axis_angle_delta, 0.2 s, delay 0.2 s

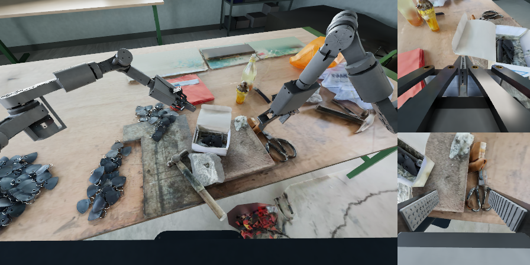R 482 -265 154, 16 7 -98, 38 -93 0, 81. L 634 27 100, 3 -75 -66, -100 -3 -1, 0. Base. Head 0 50. Camera 61 0 621, 64 0 -77, -1 -100 0

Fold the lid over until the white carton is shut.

right position: 0.0 0.0 0.0
left position: 0.3 0.3 -1.0; rotation: -0.89 0.25 0.39 0.9; gripper: 0.1
base: 0.0 0.0 0.0
head: 0.0 -0.1
